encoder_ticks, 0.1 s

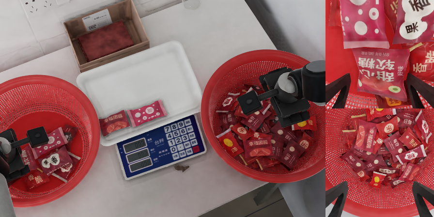R joints -108 63 -114 -107 29 28 -51, 337 -273 196, 1 -1 -100, 99 -11 1, 84. L joints -44 41 -41 -60 -20 0 -67, 539 344 39, 8 -10 -99, -100 -2 -7, 75. Camera 48 159 1181, 37 -17 -91, -42 -91 0
824,2764,754,827,2382,2369,1468,84,1552,2514,1585,1366,1816,2049,1285,75

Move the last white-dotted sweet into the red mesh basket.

824,2764,754,827,2382,2369,1468,85,1549,2514,1585,1366,1816,2046,1281,75
